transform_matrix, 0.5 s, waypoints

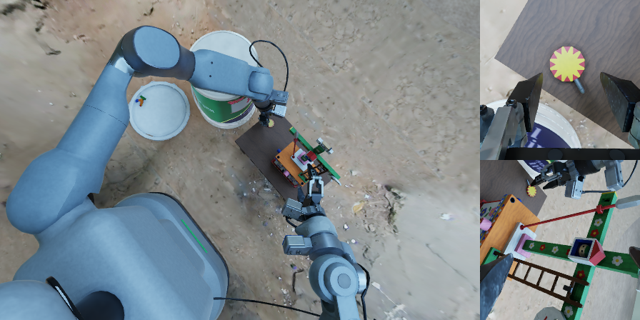R 455 -74 474, 50 61 -62, 47 41 78, 100. L 572 168 186, 11 -21 -97, -82 -57 4, 52. Camera 274 3 1205, 9 11 -99, 77 -64 0
right matrix: -0.730 0.471 0.495 0.455 0.678 0.412 0.608 -0.074 0.082 0.780 -0.620 0.474; gripper: 0.100
left matrix: 0.564 -0.819 0.105 0.572 -0.792 -0.573 -0.213 0.168 0.234 0.036 -0.971 0.186; gripper: 0.052

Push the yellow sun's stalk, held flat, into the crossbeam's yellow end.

right matrix: -0.730 0.471 0.495 0.455 0.678 0.413 0.608 -0.074 0.082 0.780 -0.621 0.475; gripper: 0.101
left matrix: 0.559 -0.822 0.107 0.578 -0.798 -0.568 -0.200 0.160 0.226 0.026 -0.974 0.152; gripper: 0.051
